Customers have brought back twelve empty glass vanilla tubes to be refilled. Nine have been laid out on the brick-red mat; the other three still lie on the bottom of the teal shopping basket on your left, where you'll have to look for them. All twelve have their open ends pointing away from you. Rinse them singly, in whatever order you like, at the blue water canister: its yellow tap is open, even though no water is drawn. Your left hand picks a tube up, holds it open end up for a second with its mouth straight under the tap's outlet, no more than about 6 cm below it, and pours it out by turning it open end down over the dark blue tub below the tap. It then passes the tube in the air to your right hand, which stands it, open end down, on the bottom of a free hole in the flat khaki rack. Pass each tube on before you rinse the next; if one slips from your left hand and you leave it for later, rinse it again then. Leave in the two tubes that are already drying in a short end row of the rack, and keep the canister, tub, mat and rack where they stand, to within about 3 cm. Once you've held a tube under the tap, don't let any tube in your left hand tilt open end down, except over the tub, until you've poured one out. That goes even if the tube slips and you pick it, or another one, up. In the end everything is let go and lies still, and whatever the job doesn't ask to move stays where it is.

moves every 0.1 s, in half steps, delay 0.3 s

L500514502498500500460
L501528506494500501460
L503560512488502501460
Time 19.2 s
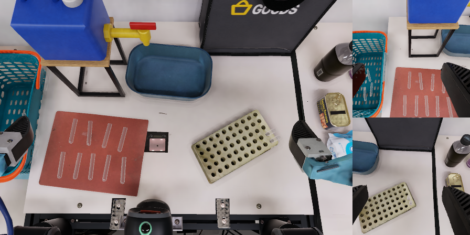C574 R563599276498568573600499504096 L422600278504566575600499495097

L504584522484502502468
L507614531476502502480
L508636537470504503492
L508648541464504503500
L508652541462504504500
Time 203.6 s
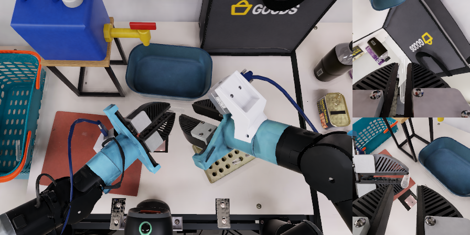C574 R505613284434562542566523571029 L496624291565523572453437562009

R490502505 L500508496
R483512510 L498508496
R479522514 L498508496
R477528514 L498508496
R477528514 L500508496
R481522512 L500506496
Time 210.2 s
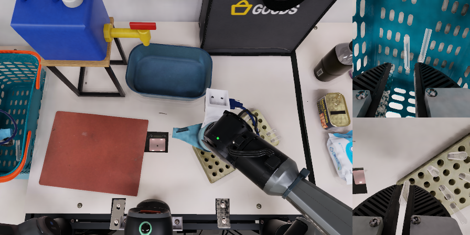C574 R518654281498598521599505490009 L364694282493600501598507521026

L497530508
L498518504
L500512504
L502508502
L502508502
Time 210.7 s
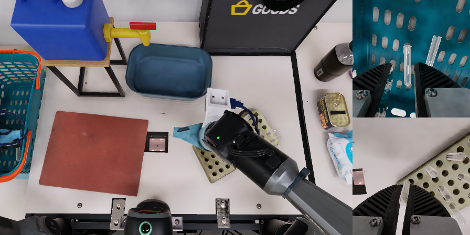C574 R518654281498598521599504490009 L363703284492600500597508521026

L502508502
L502508502
L502508502
L502508502
L502506502
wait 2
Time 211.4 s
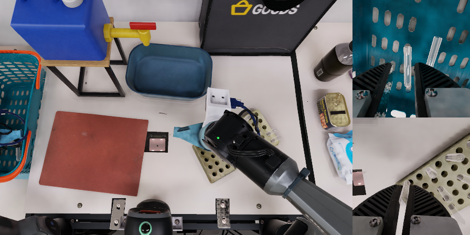C574 R519654282498598521599504490009 L363703284492600500597507521026

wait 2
R502506500 L498504502
R504510500498500498491 L498510504
R504514500496500496491 L498520504
R502516500496500496491 L497528506
R502516500496500496491 L496532504498502502500
R502516500496500496491 L496530504
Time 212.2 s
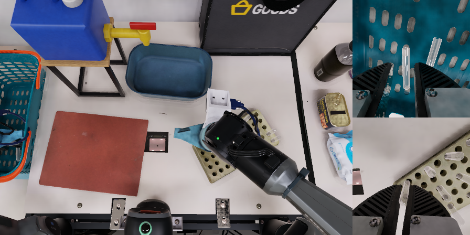C574 R519655281499598520599503490009 L363705284493600500597507522026

R500520502 L498522502
R498522504 L498516502
R496526504502502500491 L498508500502500500474
R498528502 L498510500502500500474
R496520502 L498508498500500500487
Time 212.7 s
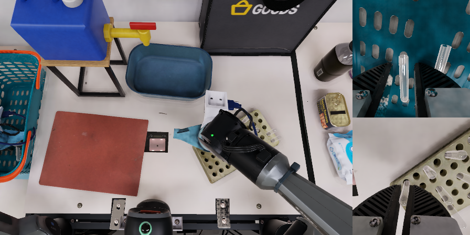C574 R520659281502599517599500489009 L363711284492600499598508521026

R496510504 L500508498500500500492
R494504505 L500508498500500500492
R494502505 L500508496500500498492
R494502505 L500500496
R494500505 L502494496
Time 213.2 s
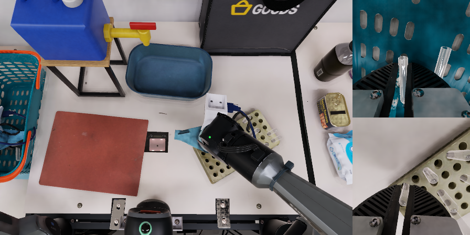C574 R520662281503598518599499488009 L363711285492600500597508521009

R494500505 L504464496
R496500502 L504436496502500500492
R496500502 L508390497510498501492
R494500503 L514360495514498501492
R494500503 L519338492520500500492
R496500502 L523326490524500500492
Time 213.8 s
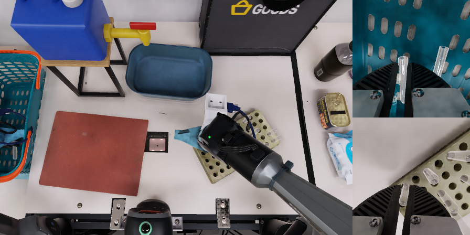C574 R520662281503598518599499488009 L362703286490599503597509520009

R496500502 L527322489530502501492
R496500502 L529320489532504503492
R496500502 L548338495535506505492
R494500503 L564352502537508505492
R496500502 L603390510539510504492
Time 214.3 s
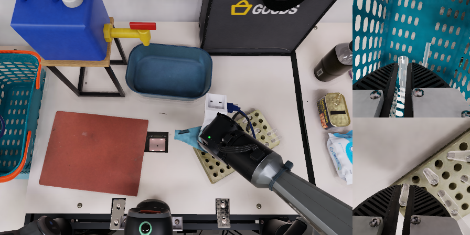C574 R520662281503598518599499488009 L365667287487597521597509522009

L640424515540514500492
L677458519542520496492
L687472526545522492492
L692478532551526487492
L692480534557530483492
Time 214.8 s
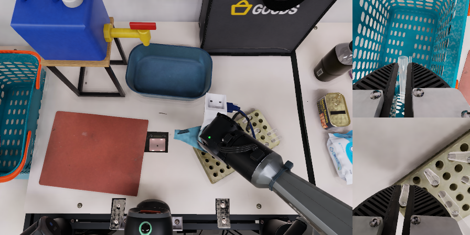C574 R520662281503598518599500488009 L386645289486587548599508515009

L692482536558534476492
L690480536558536472492
L690480538551534467492
L688478538545532464492
L687478541537528462492
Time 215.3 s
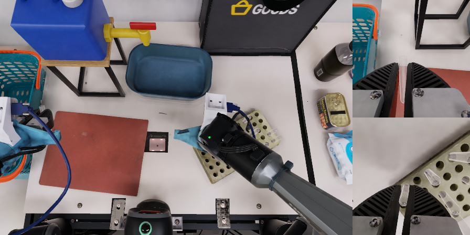C574 R520662281502598518599500488009 L427644296510565575599496490009

L682484539531524465492
L660484551531512471492
L639480563534502477492
L597468591545486490492
L565462610552474501492
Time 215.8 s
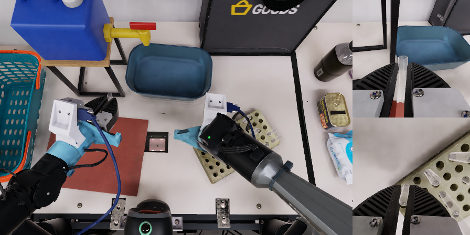C574 R520662281502598518599500488009 L466643304540540582592481465009

L533462613553462513492
L514464609552458519492
L500472582540462516492
L494478559529470513492
L493484529517482508492
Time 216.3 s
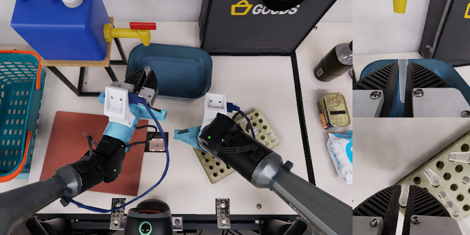C574 R520662281502598518599500488009 L482639324527513595596492474009

L493488513511490505492
L494490505504496502492
L494492503
L494492503
L494492503
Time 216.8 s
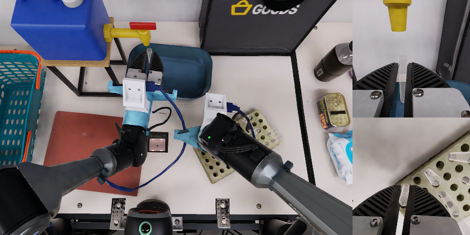C574 R520662281502598518599500488009 L482638332515503599599501485009

L494492503
L494492503
L494492503
L496494500
L496494500
L498494500
L498494500
L498494500
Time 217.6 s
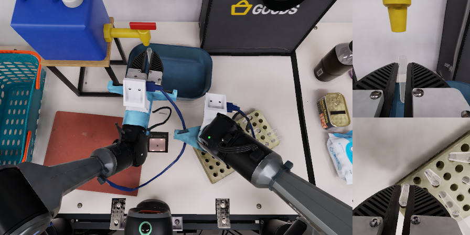C574 R520662281502598518599500488009 L482637332515503599599501485009

L498494500
L498494500
L498494500
L498496500
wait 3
R500500500502500502517
R500498500502500502517
R500498500500500500513
hold
R500496502
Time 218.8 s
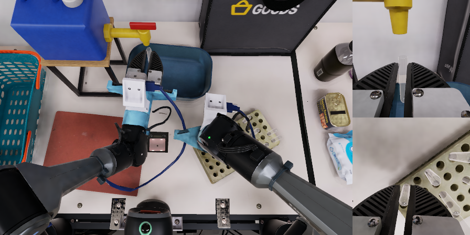C574 R520663281502598518599500488023 L482637332515502599599501485009

R500496502
R500496500
R500496500
R500496502
R500490502
R500482500
R500466500502498500500 L508500499499500494492
R500450500 L514500499497502486492
R506430497508490503505 L534504497490504461492
R510418495512484503505 L554508493482508435492
R517412492520472504500 L571512489471508404492
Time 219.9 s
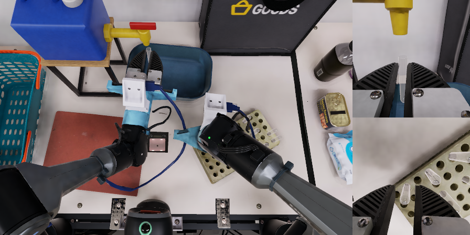C574 R520660281502598519599500489024 L482636332514502599599499486009

R521408492528466503500 L581520486461510385492
R527408493534460503500 L573520487456506374492
R533412491538458500500 L563520490453502368492
R529418491536458501500 L546516494451498368492
R524422494534460503500 L536510495449494366492
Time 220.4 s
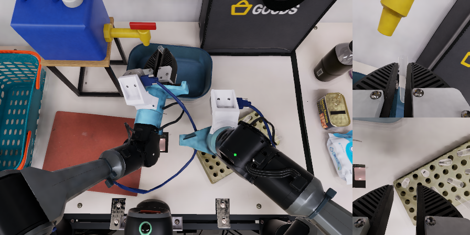C574 R522643280493594533600505507029 L494634330519505598577438488009

R508428497527464508500 L520506498449490368492
R496434500521468510500 L512496499451486366492
R482444504511474515500 L504492502451482366492
R469444507506476520500 L500490504451480366492
R461442508506476524500 L498490504451478368492
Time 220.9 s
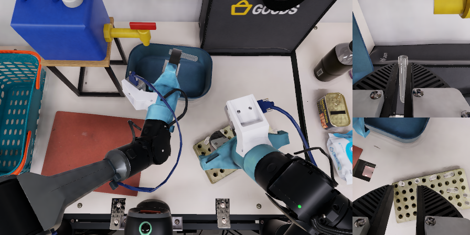C574 R526629278480586548594503534029 L500634330521516596494402518009

R459442508506474526500 L496492504454478372492
R459444508508474525500 L500494504460480391492
R457442510510472525500 L502496502465484409492
R455442510514472525500 L504500500476492440492
R457442510516474525500 L506502497484496463492
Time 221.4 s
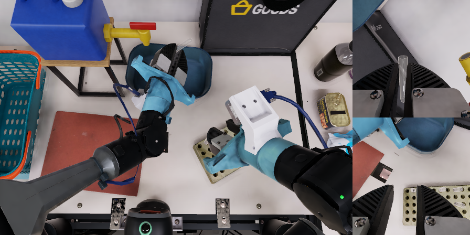C574 R520621279462581544586514548029 L499630331523525594418453532009

R457446512516476525500 L504504480493508489492
R459446512518476524500 L500502460499518506492
R459454514518480520500 L494502420506536524492
R461464516516482519500 L494500390514550537492
R465480517511488515500 L495500364520562544492
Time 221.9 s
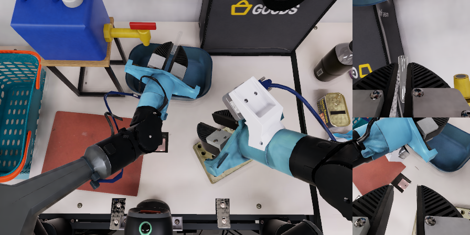C574 R512613281443571541574522564029 L498628329526527593408478532009

R469494517509492511500 L502498347524568546492
R475506514507498507500 L508500355526564542492
R479512512 L512502368526558538492
R483508510 L513506402521544528492
R487504507 L511510429514532523492
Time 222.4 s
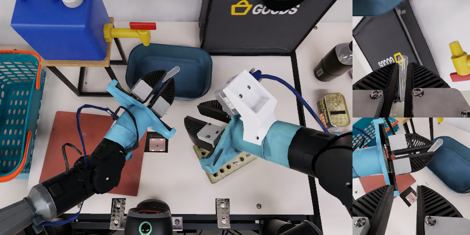C574 R506611283434563541566523571029 L494625304552524582434450556009

R493500507 L508514459507518515492
R496498504 L506516477501510510492
R496496502 L505518487501506508492
R496494502 L505518489499506506492
R496494502 L503518490499506506492
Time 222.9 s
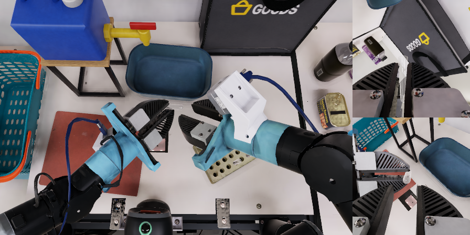C574 R504613284434562542566523571029 L495623292564521573451438561009

R498494502 L503516492499504506492
R498494502 L503516492497504506492
R498494502 L501516494497502506492
R498494502 L501516494496502504492
R498494502 L502514496
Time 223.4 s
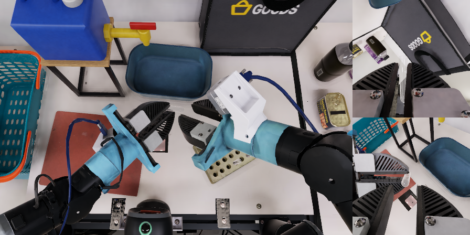C574 R504613284434562542566523571029 L495623291565521573453437561009

R496494502 L501514494
R498496502 L501514494
R498496502 L501514494
L501514494
L503514494
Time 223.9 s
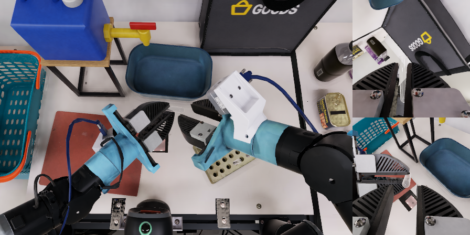C574 R504613284433562542566523572029 L495624291565522573453437561009

L504512496
L504510496
L502510496
L502510496
L502510496
L502508498
L502508498
L502508498
L502508498
L502508498
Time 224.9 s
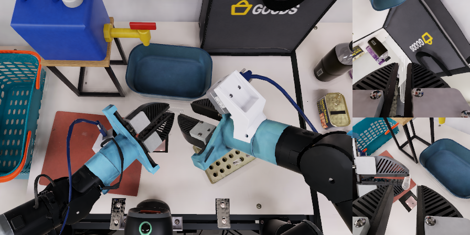C574 R504613284433562542566523572029 L495624291565523572453437562009

L502508498
L502508498
L502508498
L502508498
R496502502 L502508498
R492506505 L502506498
R485516509 L502506498
R479524510 L502506498
R477532510 L502504498
R477538510 L502504498
R482534506 L502504498
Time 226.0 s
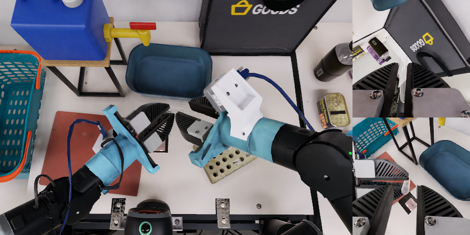C574 R502613286433561543566523572029 L495625290565523572454437562009

R486528503 L502504500
R494518499 L502504500
R498514496 L502504500
R499512494498498496471 L500504500
R499512494498498496471 L502504500
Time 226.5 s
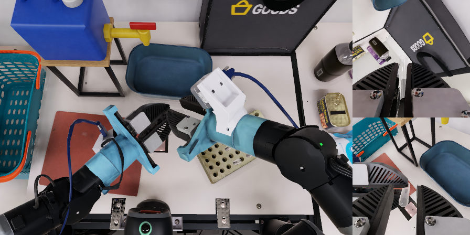C574 R498618288433561543566523571029 L495625290566523572454437562009

R499512494498498498484 L502504500
R502510496498498498491
R502510496498498496491
R502510496498498496491
R501510494
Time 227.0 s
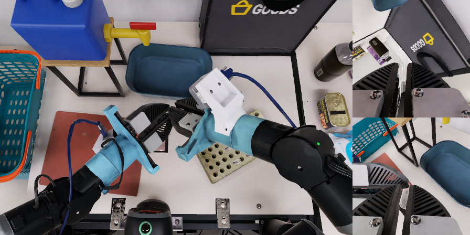C574 R498618288433561542566523571009 L495625290565524572454437563009

R502510496
R502510496
R502510496
R502510496
R502510496
R502508496
R502508496
R502506496
R502506496
R502506496
R502506496
R502506496
R502506496
R500506496
R499506494
R502506496
R502506496
R502506496 L500500500502500502524
R500506496 L500500500502500502524
R500504496 L498498500500500500518
R502502498 L496498502495498494500
L496498504495496494500
L494496505495496492500
L494496505495496492500
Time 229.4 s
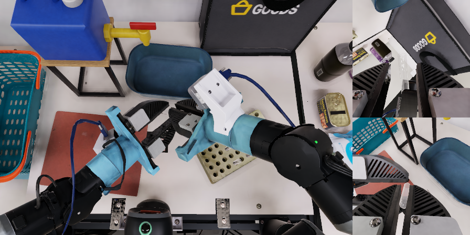C574 R498619288433562541566523572009 L496626290566524571458434562031

L495496507495496492500
L495496507495496492500
R508496499 L486496499495496494500
R516492500500502500491 L477494494495494494500
R530496495490508497491 L451496489503498508500
